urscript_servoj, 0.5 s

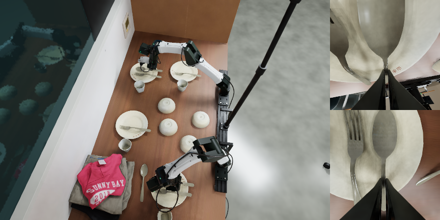R joints -14 150 136 -65 4 -15, 530 -380 34, 17 -10 -98, 2 -99 11, 10. L joints 31 114 74 -69 -3 30, 231 398 38, -30 -14 -94, 2 -99 14, 9. Camera 255 695 1252, 8 -52 -85, -99 -16 0
servoj([-0.2365, 2.6140, 2.3762, -1.1405, 0.0637, -0.2583]) # right
rq_move(228) # right
servoj([0.5333, 1.9943, 1.2990, -1.2091, -0.0585, 0.5304]) # left
rq_move(230) # left

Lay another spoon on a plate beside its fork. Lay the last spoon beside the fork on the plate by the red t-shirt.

servoj([-0.2368, 2.5961, 2.4612, -1.1949, 0.0659, -0.2520]) # right
rq_move(182) # right
servoj([0.5330, 1.9659, 1.3666, -1.2582, -0.0560, 0.5398]) # left
rq_move(183) # left
